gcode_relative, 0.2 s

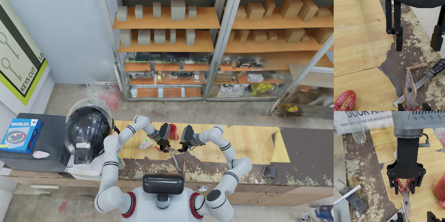R 360 -99 194, 13 49 -86, 96 -26 0, 44. L 380 -20 113, -13 -49 -86, -96 26 0, 36. Camera -138 -9 1342, 55 0 -83, 2 -100 1

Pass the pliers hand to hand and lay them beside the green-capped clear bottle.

T1 G91 G1 X-0.2 Y-1.1 Z0.6 A0.0 B0.0 C0.0 S45.5
T2 G91 G1 X0.0 Y0.0 Z0.0 A0.0 B0.0 C0.0 S0.0
